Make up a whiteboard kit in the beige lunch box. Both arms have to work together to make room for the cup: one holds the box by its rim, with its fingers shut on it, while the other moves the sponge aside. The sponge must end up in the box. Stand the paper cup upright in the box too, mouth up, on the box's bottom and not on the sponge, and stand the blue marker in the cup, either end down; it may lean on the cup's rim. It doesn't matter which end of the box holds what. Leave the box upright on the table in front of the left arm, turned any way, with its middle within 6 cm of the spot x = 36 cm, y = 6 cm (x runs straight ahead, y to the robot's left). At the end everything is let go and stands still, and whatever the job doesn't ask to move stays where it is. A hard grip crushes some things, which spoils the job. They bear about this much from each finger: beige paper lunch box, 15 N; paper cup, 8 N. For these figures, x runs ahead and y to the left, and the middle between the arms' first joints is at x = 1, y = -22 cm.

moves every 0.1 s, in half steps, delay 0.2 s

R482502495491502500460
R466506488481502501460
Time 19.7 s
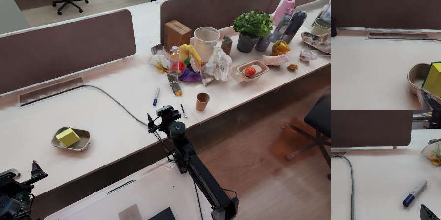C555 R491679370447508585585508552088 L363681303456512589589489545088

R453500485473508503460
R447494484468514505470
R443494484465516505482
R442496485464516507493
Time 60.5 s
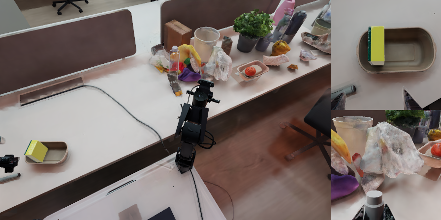C555 R557679410539512591592501460017 L356672306498581559600500504055

R499514497
R499520497
R500514496
R500510496
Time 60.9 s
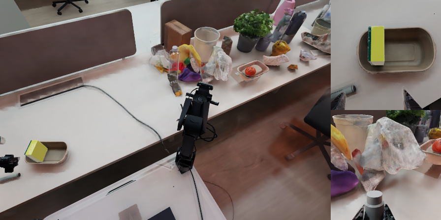C555 R557683410539511591592501460017 L356672306498581559600500504055

R500510496
R499512497
R501510498
R501504498
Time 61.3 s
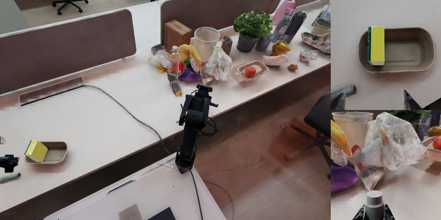C555 R557686410539510591592501460017 L356672306498581559600500504055

hold
hold
hold
hold
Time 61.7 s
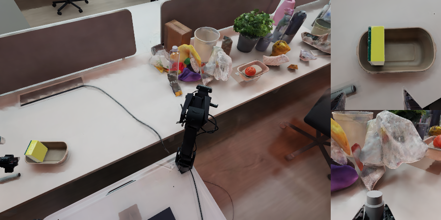C555 R557687410539510591592501460017 L356672306498581559600500504055

R499500497500502500540
R501500498500502500540
R501500498500500500540
R500500500500500500540
R497500501500498500531
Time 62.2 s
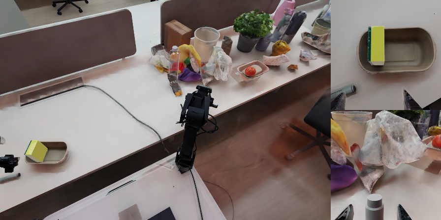C555 R557687410540510591592501460050 L356672306498581559600500504055

R498500499500500500518
R498500499500500500505
hold
hold
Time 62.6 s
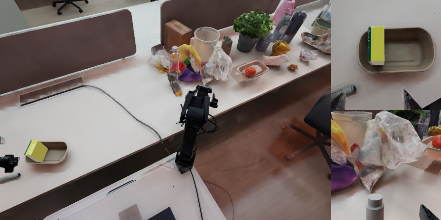C555 R557687410540510591592501460087 L356672306498581559600500504055

hold
R497512496494500503500
R496524491485498506500
R493540487478500511500
R492546486475498511500
R493544487478500511500
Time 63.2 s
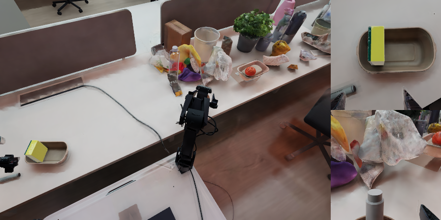C555 R557688409540514591591500460087 L356672306498581559600500504055

R495530493486498508500
R497524494489500508500
R494520494489498508500
R494522494489498508500
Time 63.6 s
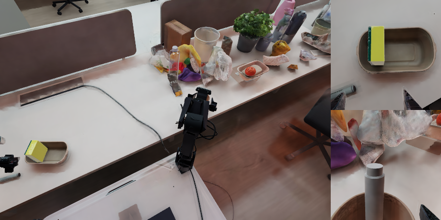C555 R556694407539525588591500460087 L356672306498581559600500504055

R496520495490498506500
R496520495490500506500
R496518495490500506500
R497514498493500505500
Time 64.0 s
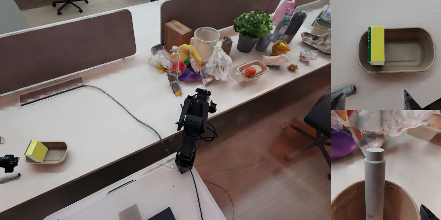C555 R555697405538532587592500460087 L356672306498581559600500504055

R498508499495500504500
hold
hold
hold
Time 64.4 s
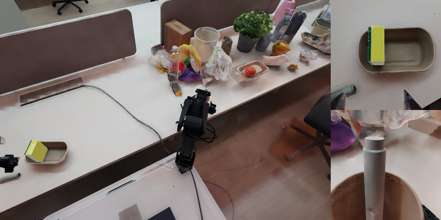C555 R555699405538536585591500460087 L356672306498581559600500504055

hold
hold
hold
R499500502500498500495
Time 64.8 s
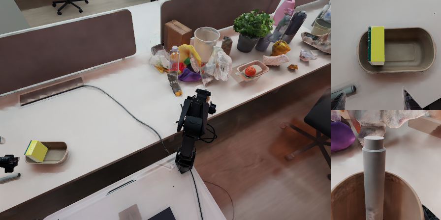C555 R555699405538536585591500459087 L356672306498581559600500504055

R499500502500498500495
R499500502500500500495
R500500500500500500495
R501502498500500500495
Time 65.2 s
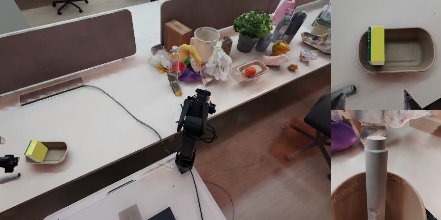C555 R555699405537536586592501460083 L356672306498581559600500504055

R501502498500500500495
R500502500500500500495
R501502498500500500495
R501502498500500500495
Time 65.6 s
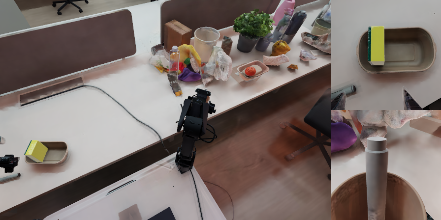C555 R555699405537536586592501460077 L356672306498581559600500504055

R501502498500500500495
R500500500500500500495
R500500500500500500495
R500500500500500500495
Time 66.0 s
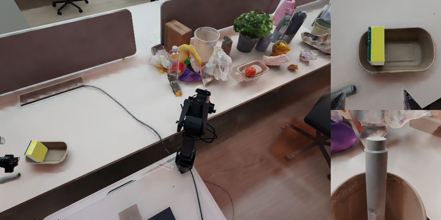C555 R555699405537536586592501460070 L356672306498581559600500504055

R500502500500500500495
R500502500500500500495
R500500500500500500495
R500500500500500500495
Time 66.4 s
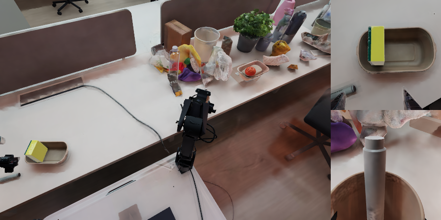C555 R555699405537536586592501460066 L356672306498581559600500504055

R499486497500500500509
R498470495
R495452493
R494444490
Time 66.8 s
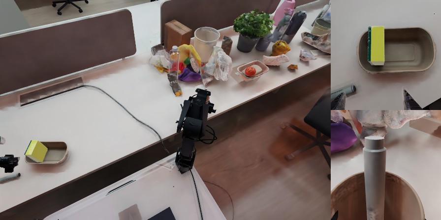C555 R555697405537536586592501460066 L356672306498581559600500504055

R479442484497496501500
R467442477496492500500
R447464472495486502500
R434482470496482500500
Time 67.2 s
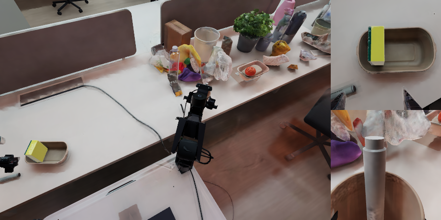C555 R552685403536534587592501462066 L356672306498581559600500504055

R438496472496482500500
R438502472496482500500
R433506472496482500500
R432508471496482500500
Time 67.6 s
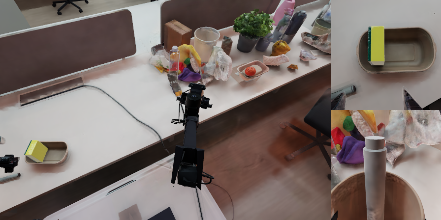C555 R540680397525535590596501473066 L356672306498581559600500504055

R434508470497482498500
R434508470498482499500
R433506472498482499500
R435506473498484499500
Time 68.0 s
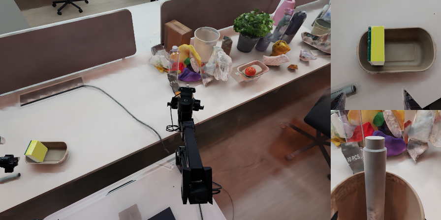C555 R527680392512535593599501487066 L356672306498581559600500504055

R436506471498484499500
R436506471498484499500
R436504471498484499500
R435504473498484499500
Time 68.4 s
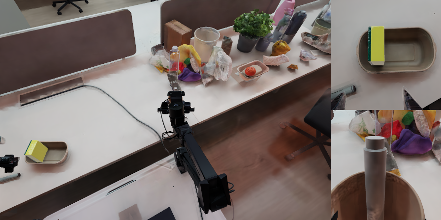C555 R513680386498535594600501502066 L356672306498581559600500504055

R437504474498484499500
R437500474498484499500
R435496473500484500500
R436494475502484501500
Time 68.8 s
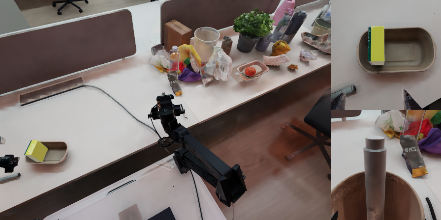C555 R499681380485536592599501516066 L356672306498581559600500504055

R436494475502484501500
R433490476503484502500
R432488478503484502500
R432490478503484502500
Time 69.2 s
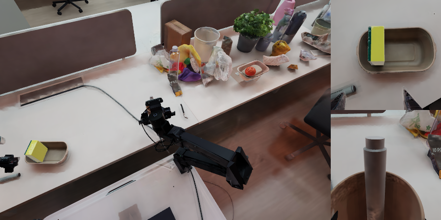C555 R486682375472538588595500530066 L356672306498581559600500504055

R430488477503484504500
R430488477503484504500
R430488477503484504500
R429488476503482504500
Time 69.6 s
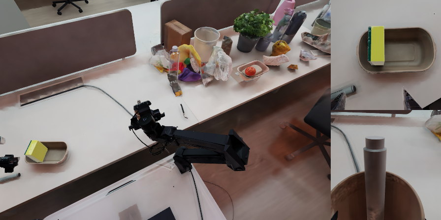C555 R474682370462538584591500541066 L356672306498581559600500504055

R429488476503482504500
R427488475503482504500
R426490472503480504500
R426490472503478502500
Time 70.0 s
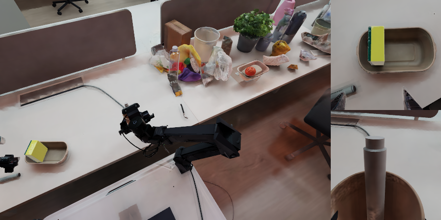C555 R459682364450538578585501553066 L356672306498581559600500504055

R424490471503478502500
R422490472503478502500
R424490471501478503500
R424490471501478503500
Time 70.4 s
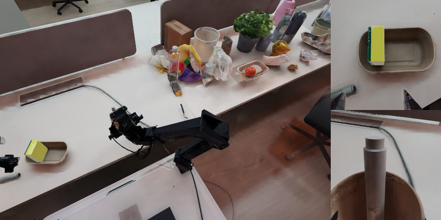C555 R446682358440538571577501564066 L356672306498581559600500504055

R423490470503478502500
R425492469503478502500
R425490469503478502500
R423490470501478503500
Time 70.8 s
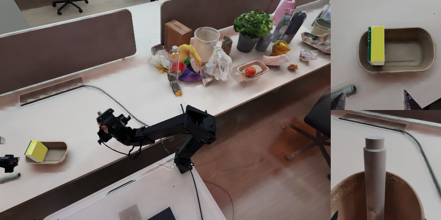C555 R434681354432538563568501573066 L356672306498581559600500504055

R425490469501478503500
R425492469502476501500
R424492468503476502500
R424492468503476502500
